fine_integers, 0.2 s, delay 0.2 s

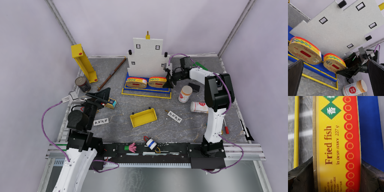R 431 -92 66, 10 86 -49, 98 -16 -8, 43. L 245 242 268, 99 -14 7, -14 -60 79, 84. Camera -108 16 857, 49 3 -87, 1 -100 -3
43068,-9234,6603,-17397,-14052,-9286,4284,24510,24232,26819,16253,6586,16286,8400

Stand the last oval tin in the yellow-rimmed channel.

43082,-9191,6780,-17388,-14060,-9350,0,24510,24232,26813,16237,6594,16305,8386
